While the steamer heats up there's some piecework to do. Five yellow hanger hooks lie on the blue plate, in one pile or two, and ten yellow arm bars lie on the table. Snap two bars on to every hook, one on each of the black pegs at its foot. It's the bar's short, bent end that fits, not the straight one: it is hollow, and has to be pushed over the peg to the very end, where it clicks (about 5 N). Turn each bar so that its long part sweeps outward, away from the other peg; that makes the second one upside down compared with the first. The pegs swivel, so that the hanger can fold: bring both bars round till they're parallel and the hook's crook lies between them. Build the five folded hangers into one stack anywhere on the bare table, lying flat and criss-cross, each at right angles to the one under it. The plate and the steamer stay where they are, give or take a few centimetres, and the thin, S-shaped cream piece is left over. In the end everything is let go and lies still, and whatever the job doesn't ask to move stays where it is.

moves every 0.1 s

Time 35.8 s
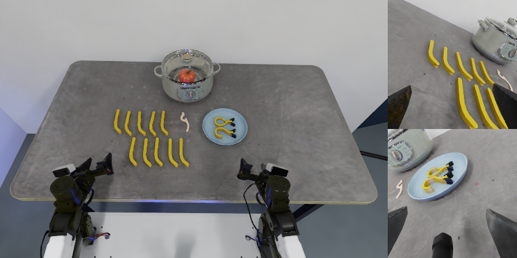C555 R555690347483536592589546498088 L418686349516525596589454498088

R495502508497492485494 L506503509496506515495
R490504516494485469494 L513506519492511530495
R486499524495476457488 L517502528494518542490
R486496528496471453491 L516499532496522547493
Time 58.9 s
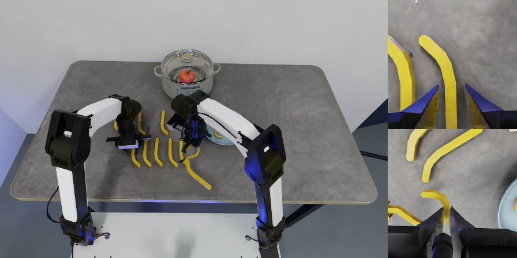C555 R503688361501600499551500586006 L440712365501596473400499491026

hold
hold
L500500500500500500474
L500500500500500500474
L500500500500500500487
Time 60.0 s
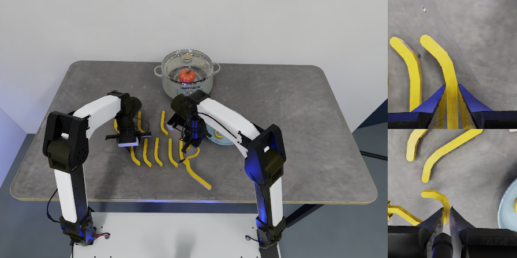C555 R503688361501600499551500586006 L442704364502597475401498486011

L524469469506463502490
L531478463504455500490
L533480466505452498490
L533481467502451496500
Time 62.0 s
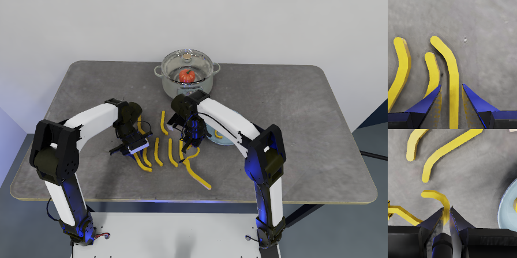C555 R503688361501600499551500586006 L448704357514597478415500447020

L501499499
hold
hold
hold
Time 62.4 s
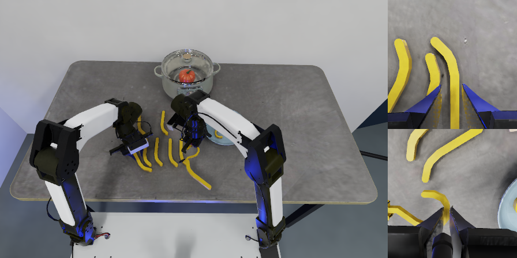C555 R503688361501600499551500586006 L449704357514596477415501448020

hold
hold
hold
L500509499
L499519498499501501500
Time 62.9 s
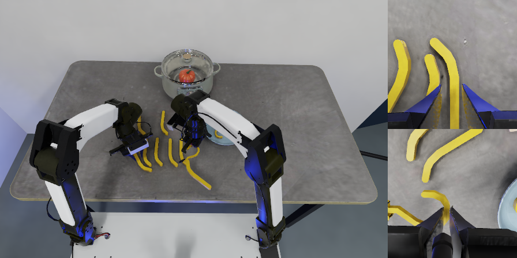C555 R503688361501600499551500586006 L449705356514596477414500448020

L499522499
L499520500500502502500
L499513501
L498510501
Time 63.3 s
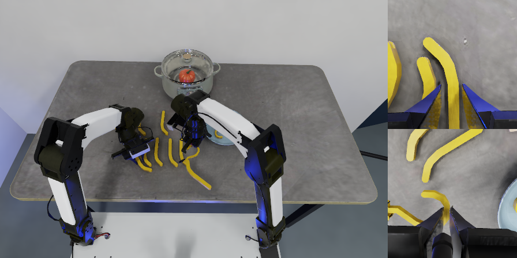C555 R503688361501600499551500586006 L449711356513596476414499450020

L498506501
L498505500
L498503500
L498503500
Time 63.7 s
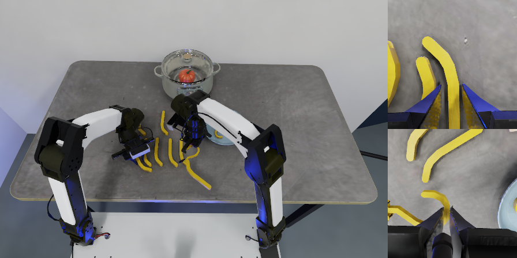C555 R503688361501600499551500586006 L449712356513596476414499450020

L498503500
L498503500
L499502500
hold
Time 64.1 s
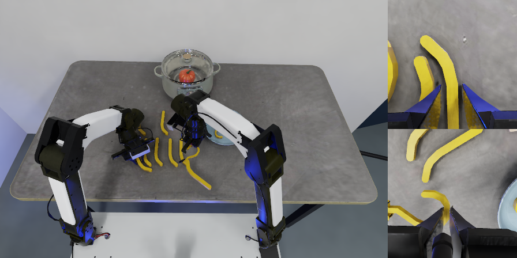C555 R503688361501600499551500586006 L448712356512596476413499450020

hold
hold
L500500500500500500480
L500500500500500500480
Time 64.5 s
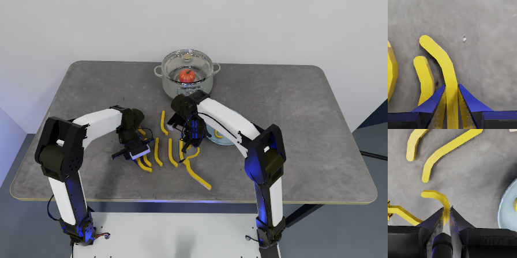C555 R503688361501600499551500586006 L448712356512596476413499450012

L500500500500500500490
L500500500500500500490
L500500500500500500490
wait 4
L501482498500498500490
L503464496501496500490
L513458485502482501490
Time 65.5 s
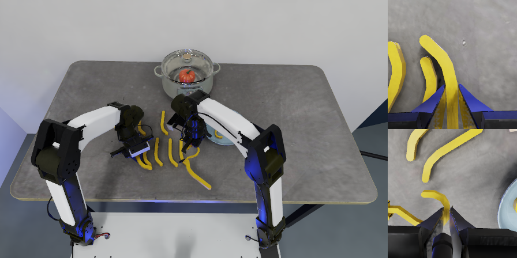C555 R503688361501600499551500586006 L449705355513597478415499447012

L523464473502469501490
L529471465500460499490
L530474466500457497490
L532475470498457495490
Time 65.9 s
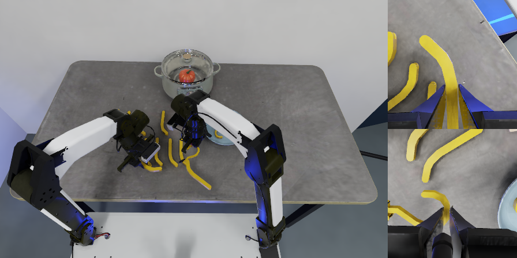C555 R503688361501600499551500586006 L459694343519597488446500416012

L534475473496459493490
L529483487497472494490
L524491501498485496490
L516496508500493498490
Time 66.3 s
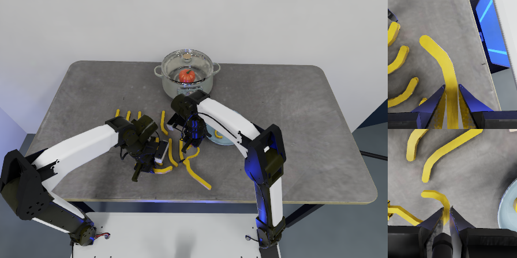C555 R503688361501600499551500586006 L468690338525596491473498404012

L512496507501497498490
L508496505
L505496504
L503496503
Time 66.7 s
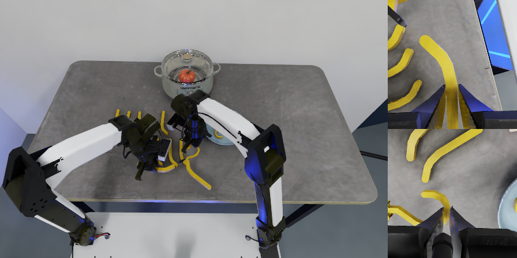C555 R503688361501600499551500586006 L469690339525596491474498403012

L503496503
L503496503
L503496503
L503497503
L502498502
L501498501
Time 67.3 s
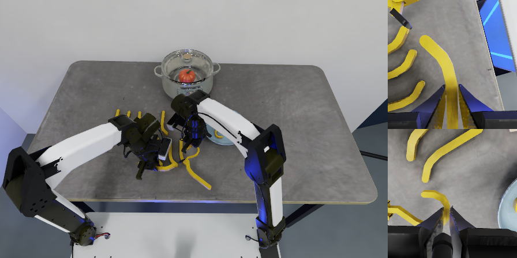C555 R503688361501600499551500586006 L470689340526596492475499403012

hold
hold
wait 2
L506501504501500498490
L512502508502501497490
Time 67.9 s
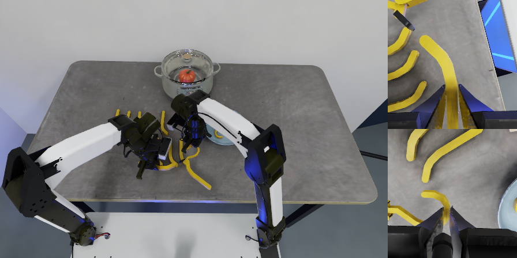C555 R503688361501600499551500586006 L471689341528596493475501403012

L513502508502501498490
L511501506
L508501504
L506501504
